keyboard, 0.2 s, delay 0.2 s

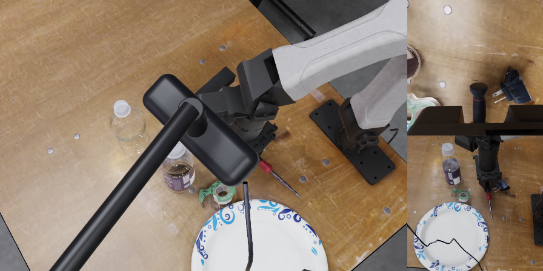R 100 757 285, -5 99 10, 71 -3 70, 14. Camera 821, 0 92 40, 100 0 0

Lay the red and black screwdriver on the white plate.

> s28 e2 x14
